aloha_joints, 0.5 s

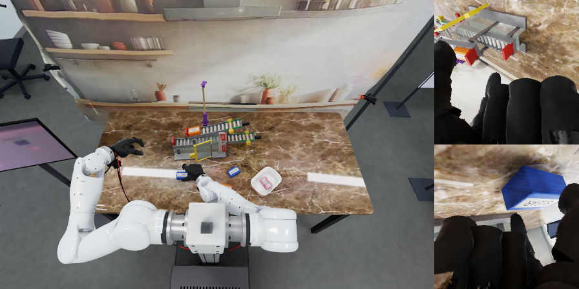R joints -73 -81 25 -78 -50 21 -7, 388 160 32, -2 82 -57, -100 -3 0, 53, tips -8 -107 213, 5 -179 200, -24 -127 100, -12 -128 91, 9 -120 81. L joints 114 -35 -122 -106 -7 2 -46, 399 356 269, 2 -89 -46, 88 24 -41, 52, tips -39 112 206, -24 173 201, -28 125 101, -16 123 93, 2 118 87. Camera -164 -33 1264, 53 1 -85, 3 -100 0
[1.988, -0.615, -2.121, -1.849, -0.114, 0.041, -0.803, 0.52, -0.039, 0.112, 0.206, -0.024, 0.173, 0.201, -0.028, 0.125, 0.101, -0.016, 0.123, 0.093, 0.002, 0.118, 0.087, -1.278, -1.407, 0.440, -1.353, -0.879, 0.367, -0.121, 0.55, -0.008, -0.107, 0.213, 0.005, -0.179, 0.200, -0.024, -0.127, 0.100, -0.012, -0.128, 0.091, 0.009, -0.120, 0.081]

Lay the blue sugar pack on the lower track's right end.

[1.988, -0.615, -2.121, -1.849, -0.114, 0.041, -0.803, 0.51, -0.039, 0.111, 0.206, -0.024, 0.173, 0.201, -0.028, 0.125, 0.101, -0.016, 0.123, 0.093, 0.002, 0.118, 0.086, -1.270, -1.460, 0.434, -1.252, -0.879, 0.335, -0.165, 0.58, -0.008, -0.107, 0.213, 0.005, -0.179, 0.200, -0.024, -0.127, 0.100, -0.012, -0.128, 0.091, 0.009, -0.120, 0.081]
